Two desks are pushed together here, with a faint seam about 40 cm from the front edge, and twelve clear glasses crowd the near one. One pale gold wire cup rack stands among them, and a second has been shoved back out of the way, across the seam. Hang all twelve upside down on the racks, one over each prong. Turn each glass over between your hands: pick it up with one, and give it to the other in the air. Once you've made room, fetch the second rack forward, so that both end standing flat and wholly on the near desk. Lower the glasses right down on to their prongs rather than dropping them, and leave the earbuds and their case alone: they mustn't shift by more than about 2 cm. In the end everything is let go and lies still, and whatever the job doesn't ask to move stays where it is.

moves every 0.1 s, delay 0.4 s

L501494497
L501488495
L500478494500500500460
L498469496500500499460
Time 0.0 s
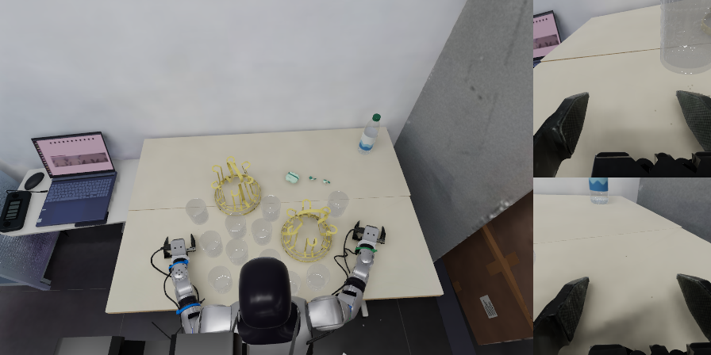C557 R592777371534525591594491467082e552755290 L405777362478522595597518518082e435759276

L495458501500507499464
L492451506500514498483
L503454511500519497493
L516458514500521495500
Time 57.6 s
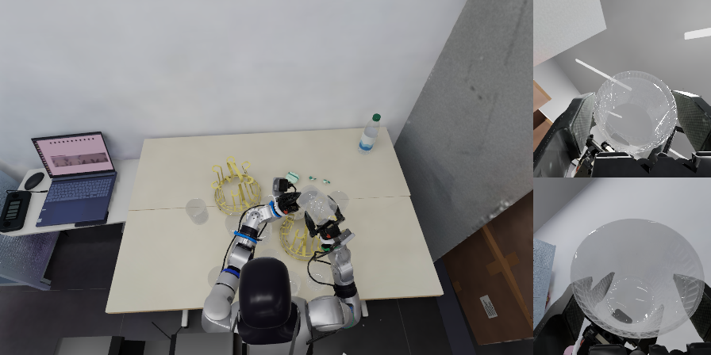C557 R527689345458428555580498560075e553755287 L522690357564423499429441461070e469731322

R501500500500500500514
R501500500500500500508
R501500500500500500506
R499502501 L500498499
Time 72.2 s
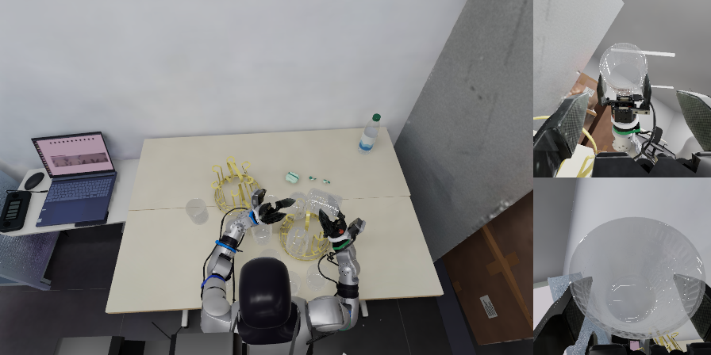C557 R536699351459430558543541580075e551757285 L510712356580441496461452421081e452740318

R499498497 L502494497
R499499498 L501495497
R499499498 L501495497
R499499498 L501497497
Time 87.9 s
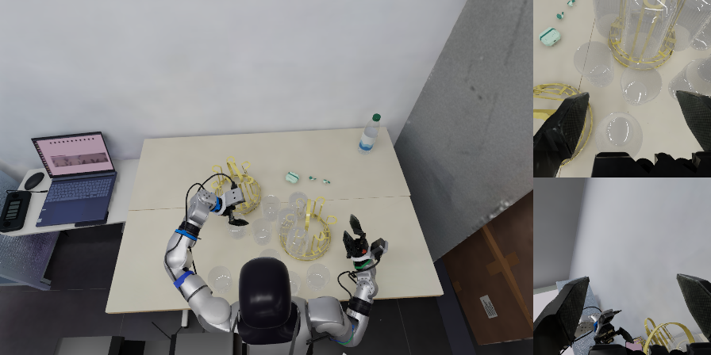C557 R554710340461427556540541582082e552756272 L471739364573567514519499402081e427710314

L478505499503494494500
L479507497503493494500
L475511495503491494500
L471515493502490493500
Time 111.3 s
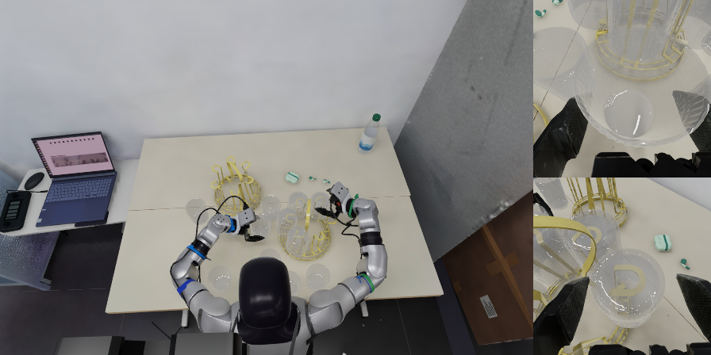C557 R541739377431555548557499582082e567719308 L486758359582555515520497402075e428730312

R503480487515489499500 L502469490489501492490
R495485490519486498500 L503472490489501492490
R492486491520486497500 L505472489489502492490
R489487490521486496500 L506472490489502492490
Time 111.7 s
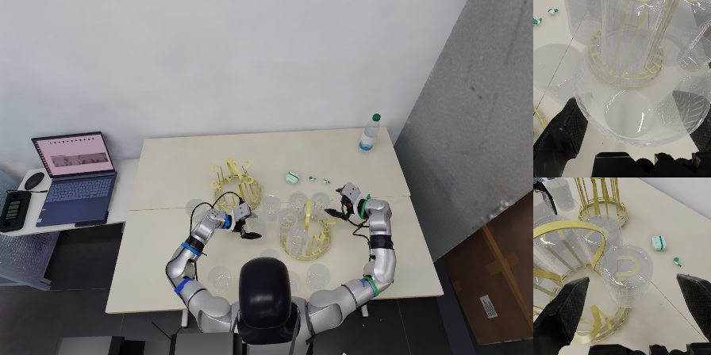C557 R547731372430553547553496584082e570716304 L485747356586551506516484403075e426725312

R488488489521486495500 L506473491489501492490
R488488488521486495500 L507474491488501491490
R488486488522486495500 L508474490488502491490
R488489486521486494500 L510475490488503491490
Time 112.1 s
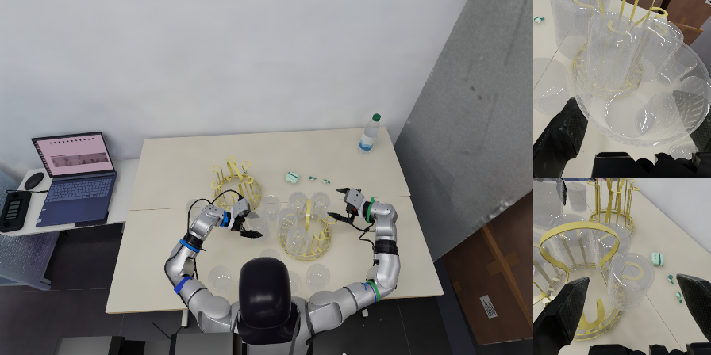C557 R545727367423545545538476589082e571717301 L487739352589545499513472405075e427722314

R488491484521487493500 L510476491489503492490
R489492483520488492500 L510477491489502492490
R490492483520488492500 L510477491489502492490
R491491484521488491500 L511478491488502491490
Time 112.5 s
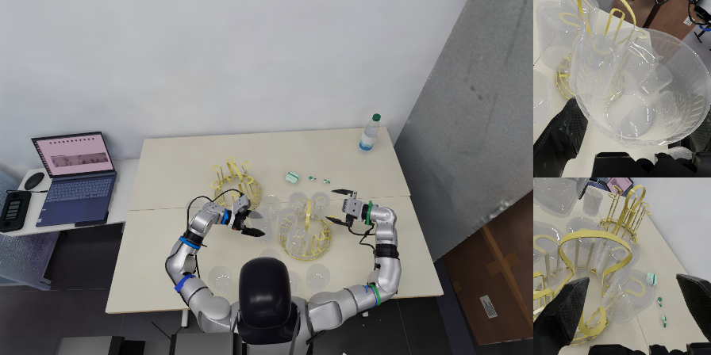C557 R541724363418538542522453586082e572719299 L490732349592537492508459409075e428720315

R492492483521488491500 L511479492488503491490
R492494482520488490500 L511480492489503492490
R493495482519489490500 L512481493489503492490
R493496482519490490500 L514483492489503492490
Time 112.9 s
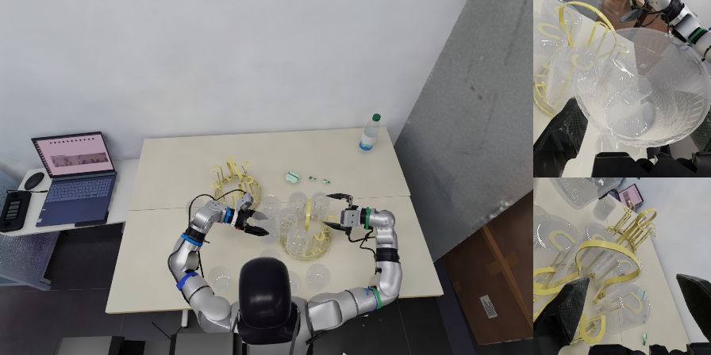C557 R538722357415536539505433574082e573720297 L494726346594529485503448415075e431719317

R494497482520490490500 L515484492488503492490
R494496482520490490500e503493493 L515485493489503492490
R494495483520490490500e503492493 L515486494489503492490
R494498482519491489500 L515488494489503492490e514508505
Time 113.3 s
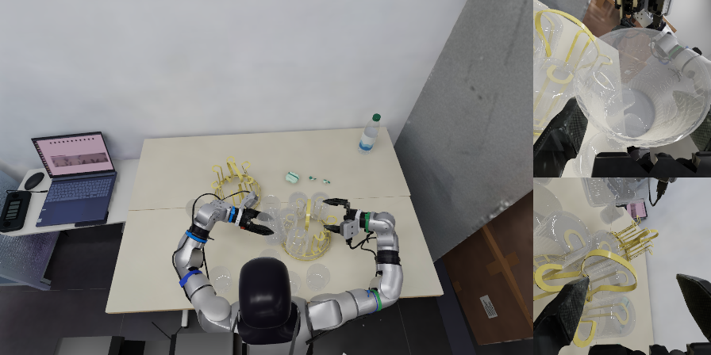C557 R536721351414536535488418556082e573720295 L499722344595520478495438422075e434719319

R494499482519491489500 L515488493490503492490
R495496482520492488500 L514490494490503493490
R495494482520492488500 L512492496490502494490
R495495482519493487500 L511493496491502494490
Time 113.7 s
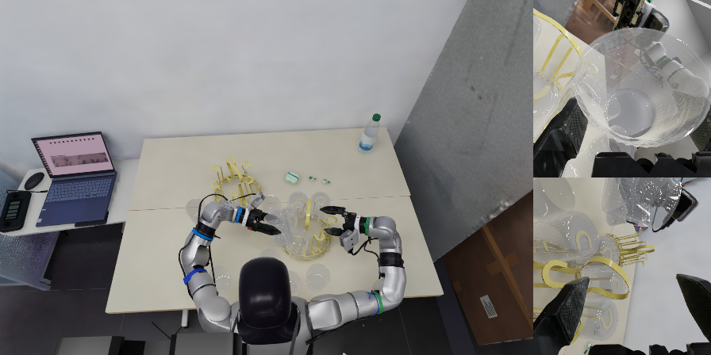C557 R534720345414537534473409532082e574719293 L505719342596512473489430430075e438720321

R495494482520493487500 L510492496491502494490
R495493481520493486500 L509493496492502494490
R495493481519494486500 L508494496492502494490
R495494481518494486500 L506494497493502495490
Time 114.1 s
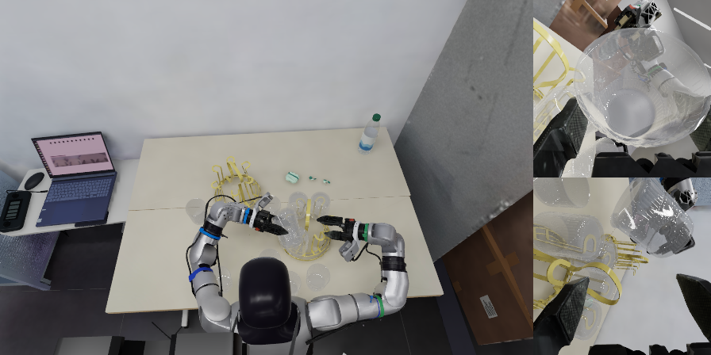C557 R532719338416541535459409507082e575718290 L510718340595504470483425437075e443723323

R495494481518495485500e500507495 L506494497494502495490
R495495481518495485500e500506495 L503494499496501496490
R494495480517495486500 L501494499497501496490
R495496481516495486500 L499495500498500497490
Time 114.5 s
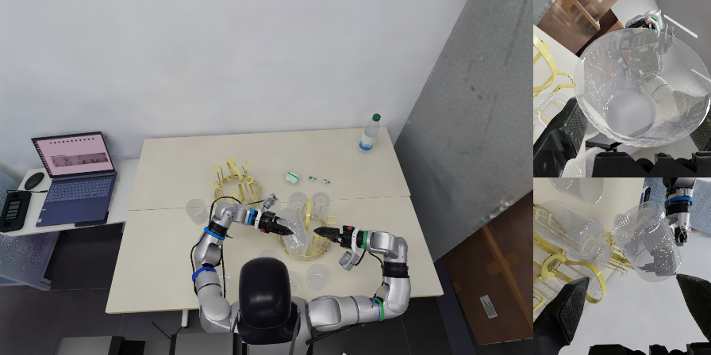C557 R531716332419545538446418482082e575719287 L513717339595499467479421442075e445724323

R497497482514496487500 L499495500498501497490
R499499488509497491500 L499494499498501497490
R499500490507497492500 L499495499498501497490
R499502491506497492500 L500496499
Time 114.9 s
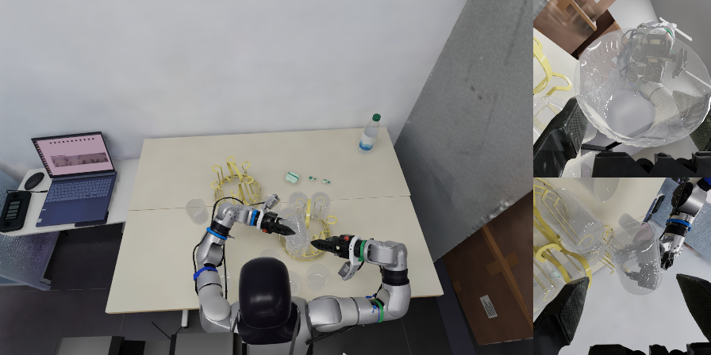C557 R529714326425549544435435460082e575720285 L514717339594497467478420444075e446725324

R499502492505498493500 L500497500
R498504497501499497500
R496505501
R495507504
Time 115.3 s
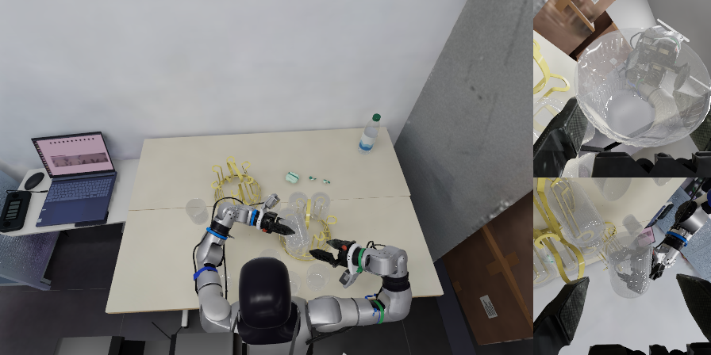C557 R529714322429551548430450449082e576720284 L514716339594495467476420445075e446725324

R495509505497501501500
R497508504497501501500
R500506503497501500500
R501504502496501500500
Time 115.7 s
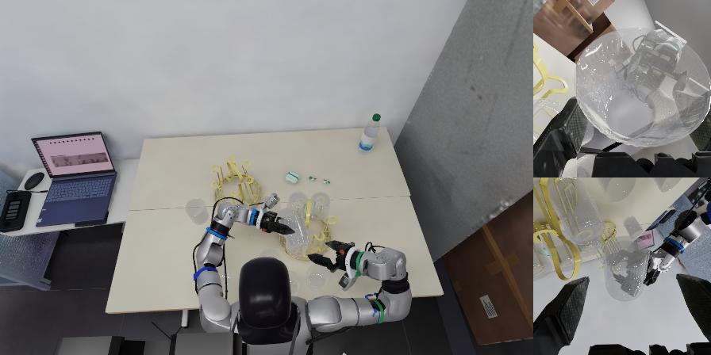C557 R527714321429551549429454446082e576720284 L514716339594494467476420446075e446725324

R501503502497501501500
R501503502497501501500
R501503502497501501500
R501502501497501501500
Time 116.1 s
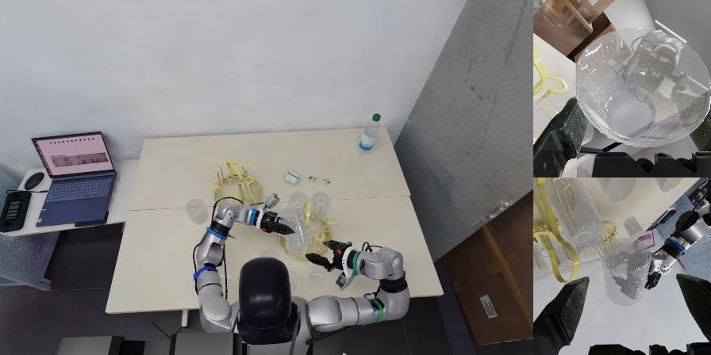C557 R526715321430552549429455446082e575721285 L514716339594494466475420446075e446724324

R501502501
hold
hold
hold
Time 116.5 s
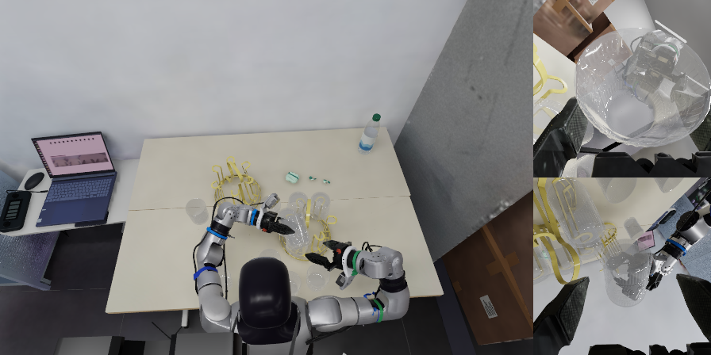C557 R527716322429552548429453447082e575721285 L514716339594494466475420446075e446724324

hold
R497502502
R494504505
R489509508
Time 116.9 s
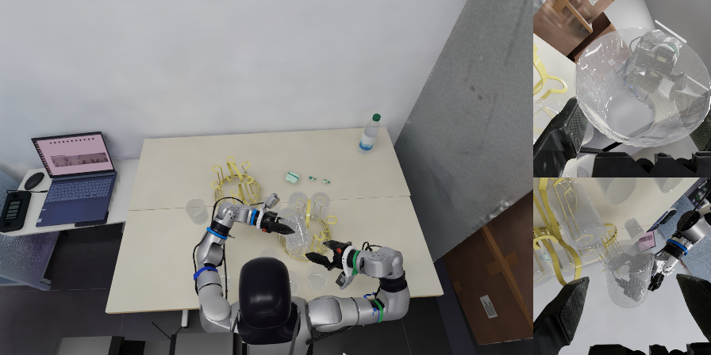C557 R527716322429552548429452448082e575721286 L514716339594494466475420446075e446724324

R486512511
R484514512
R484514512
R487511509
R490509507
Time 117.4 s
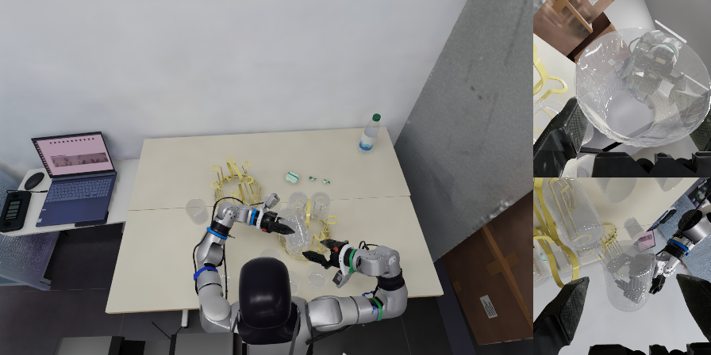C557 R524718324429552548430452447082e575723288 L514716339594494466475420446075e446724324

R491508506
R492506505
R493505505
R495503503
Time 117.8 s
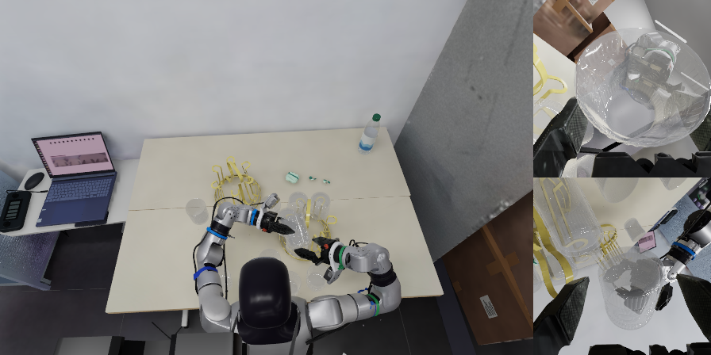C557 R519722327429552548429452448082e573726291 L514716339594494466475420446075e446724324

R495503503
R494503503
R494502503
R496501502
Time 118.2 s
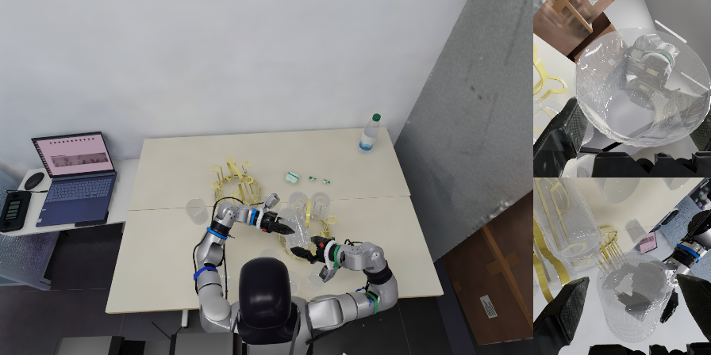C557 R517724329430553548429452448082e573727293 L514716339594494466475420446075e446724324

R497501501
R498500500501500500474
R498499500501500500474
R500499500501501500485
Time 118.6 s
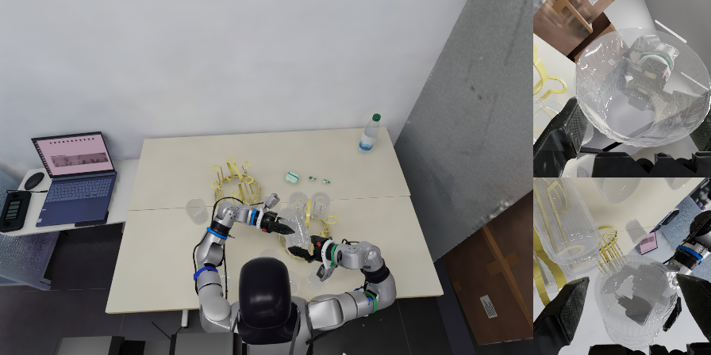C557 R515725330430553548429452448082e572728294 L514716339594494466475420446075e447724324

R500499501501501500487
R500499501501501500487
R500499500501500500487
hold
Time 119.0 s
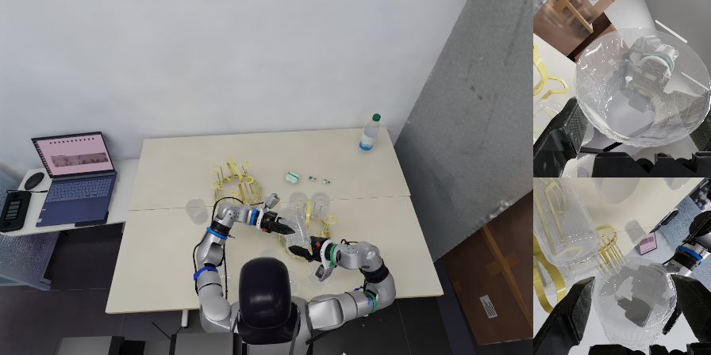C557 R515725330429553547429452448070e572728294 L514716339594494467476420445075e447724324

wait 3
L500501499500500500514
L500500499500500500508
L500501499500500500506
hold
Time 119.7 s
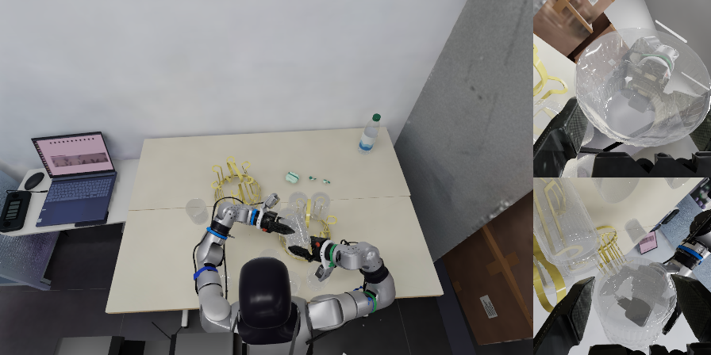C557 R514725330429552548429452448070e572728294 L514716339594494467475420445075e447724324

L500502501
L500502501
hold
hold
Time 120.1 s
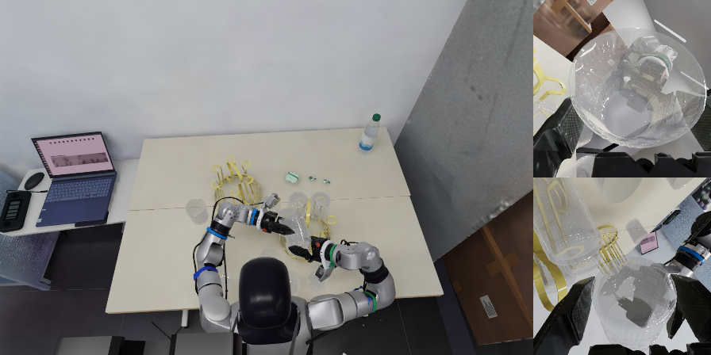C557 R515725330430553548429453448070e572728294 L514715338594494466475420445081e446724324

L495501503
L490501505
L479503510
L473505512
L477504510
L486503507
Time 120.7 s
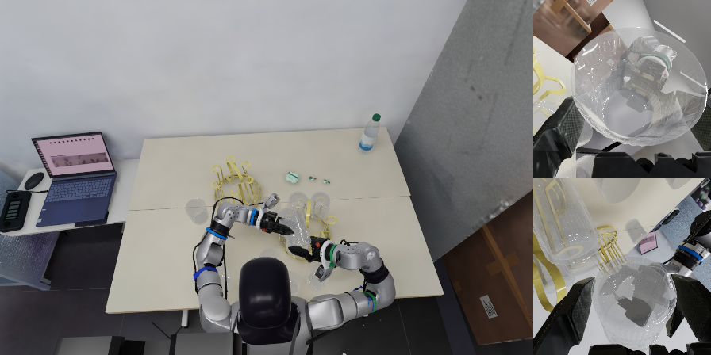C557 R515725330430552548429452448070e572728294 L513715339594492466474420446081e445724323

R501498501498502502490 L490502505
R502496501496503504490 L490501506
R503494501492505508490 L487502507
R504492501490507510490 L486503507
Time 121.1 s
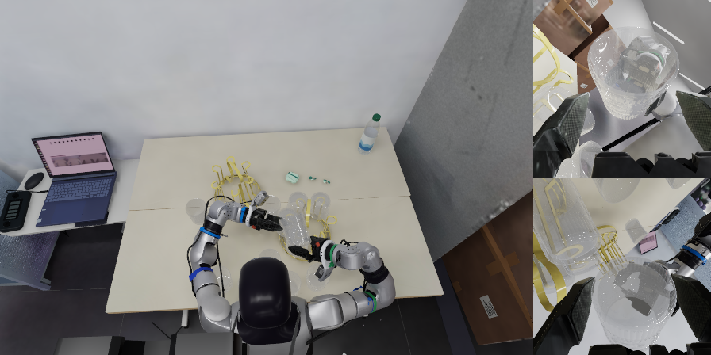C557 R515725330430552548429452448070e572728294 L505716342594492466474420446081e442722323

R505490501488509512490 L484505508502498502500
R505489502487510513490 L483506508503497503500
R505488502486510514490 L483509509506494505500
R506487503486510515490 L484513509508492507500
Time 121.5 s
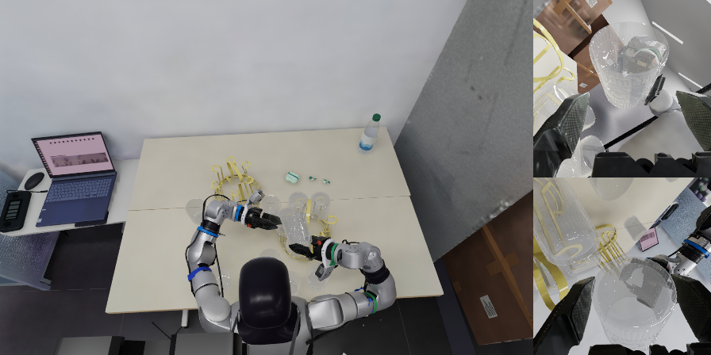C557 R515723330428551548430443456070e572728293 L501716343594492466474420446081e441721322

R507487503486510515490 L487515509509492508500
R507487503486510515490 L491513509509492508500
R507487503486510515490 L492513510509492508500
R507487503486510515490 L492513510510492508500
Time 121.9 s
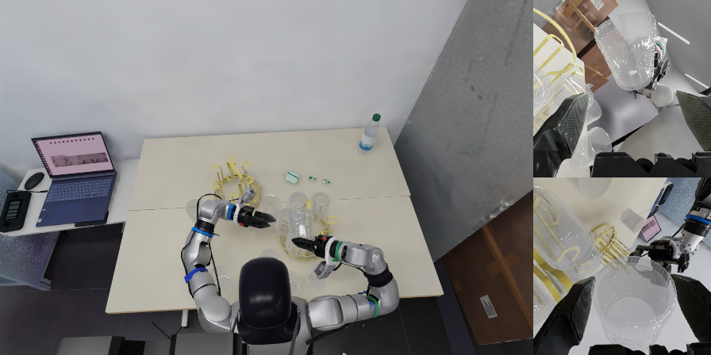C557 R517719331427547549436427476070e573727290 L495719346596498472481422441081e437720321

R507488503486510515490 L493513511510493508500
R507489503485510515490 L493512511510493508500
R507489503485509515490 L493513512510493508500
R507490503486509515490 L492513513510492508500
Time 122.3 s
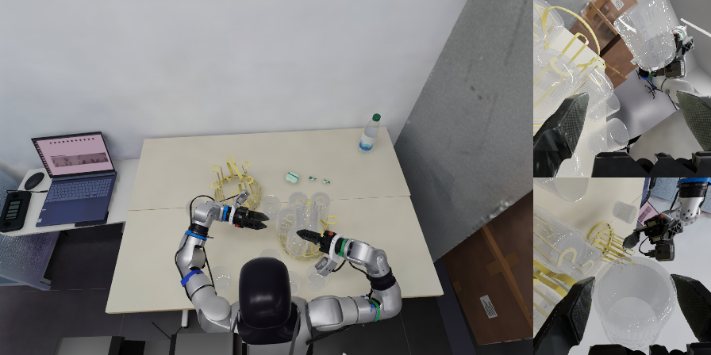C557 R519715333425543551449414498070e574727287 L492723349598509481494426433081e433720319

R507490503486509515490 L493512513510493508500
R508491503486510515490 L493512513510493508500
R507491503486509514490 L493512514510493508500
R507492503486509514490 L493513514510492508500
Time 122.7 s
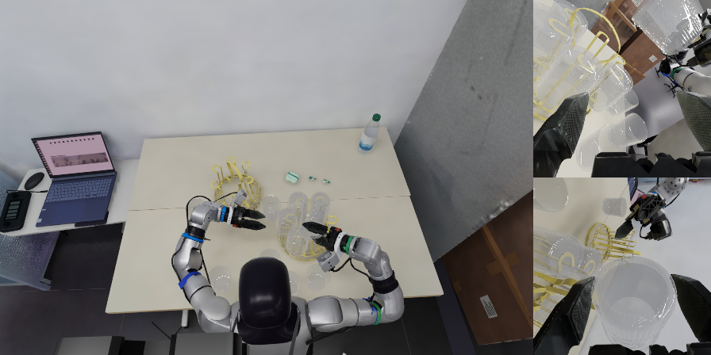C557 R521711334425539552466408520070e575726284 L490728352597520490506434425081e431721317

R507493503486509515490 L493512514510492508500
R508493503486509515490 L493512514510493508500
R507494503487509514490 L493511514511493509500
R507494504487509514490 L492512515511493509500
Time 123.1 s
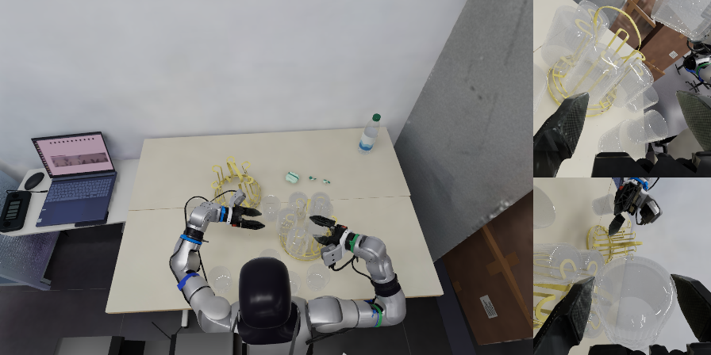C557 R524708336425537555486410541070e575725282 L488732355596529500517443420081e430721316

R507496504486510514490 L492513515510493509500
R507496503486509514490 L492512515510493508500
R508497502486509514490 L492513515510493508500
R508497502486509514490 L492513515511493508500
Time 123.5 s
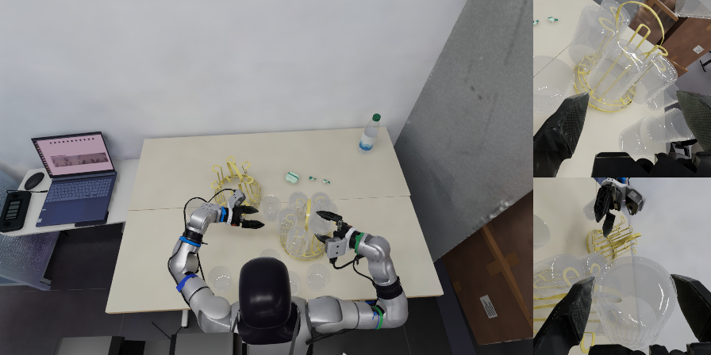C557 R527706338426534558507419558070e575724281 L486736359592538510528454416081e429722315

R508498503486510514490 L492512515511493509500
R507499502486510514490 L492512515511493509500
R507500502486510514490 L492512515511492509500
R507501501486510513490 L492514515510492509500
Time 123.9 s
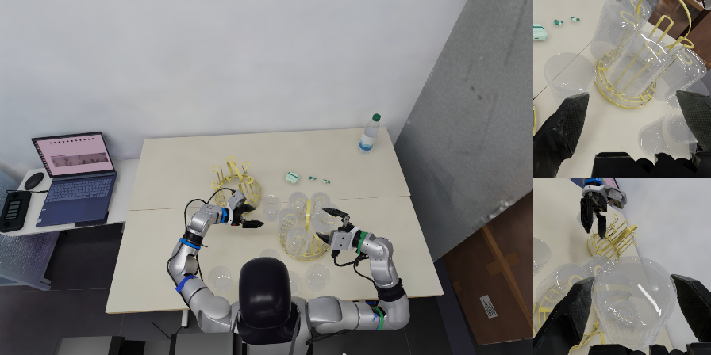C557 R530705340427533560528434570070e576723279 L484741363587544521538465414081e428724314

R506502500486509513490 L493514515510493508500
R506502500486509513490 L493513515510494508500
R504503499485509513490 L496515514510494508500
R504504499485509513490 L497516514509494508500
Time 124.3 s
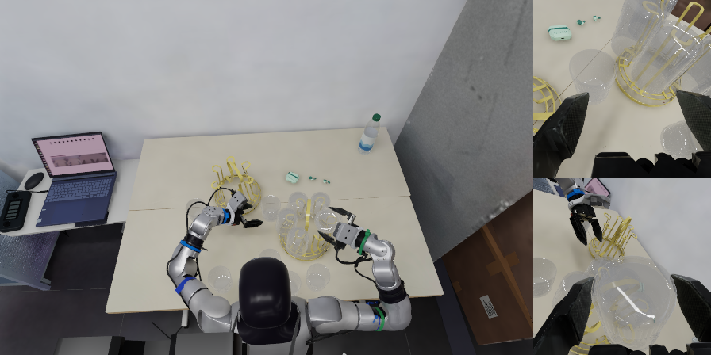C557 R533705341430532563547454575070e576721279 L483746367580550532548479415081e427725313

R503506498485509513490 L499517513508495507500
R502506498487508512490 L498517513507495506500
R500503498491505507490 L497512510505497504500
R499502499493504506490 L498511509503498503500
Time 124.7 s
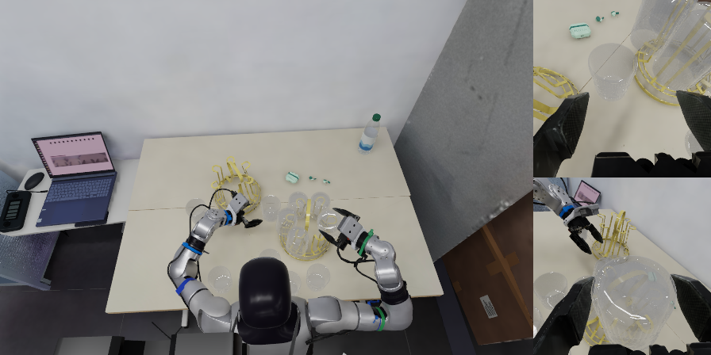C557 R535707342433534566562478575070e576720279 L482751371574553542554491417081e428728313

R498502501493504505490 L500511507
R498503500494503505490 L501511506
R497504501497502503490 L499508505
R498505503 L500507504
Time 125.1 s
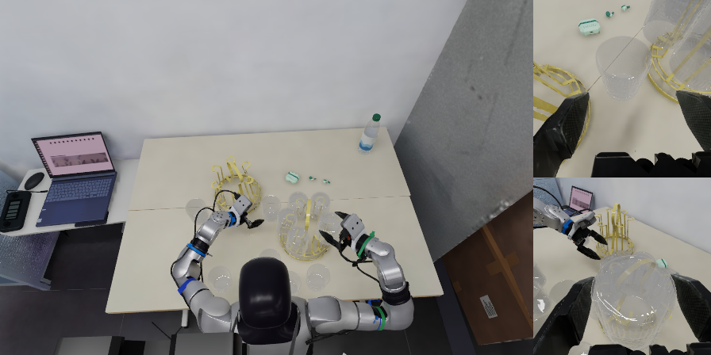C557 R536709342435537567570495571070e576719279 L482755374570553547557497418081e429730313

R497506504 L500507503
R496505504 L500507503
R497505504 L500506504
R498502503 L499504503
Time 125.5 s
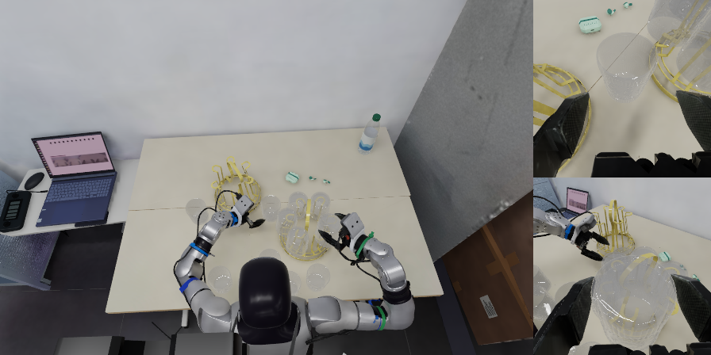C557 R536711342437539567573502568070e576719279 L484758375570553547558497418081e431732314

R499500503 L498503502
R500498502 L497501502
R500498502 L497501502
R500497501 L497502502
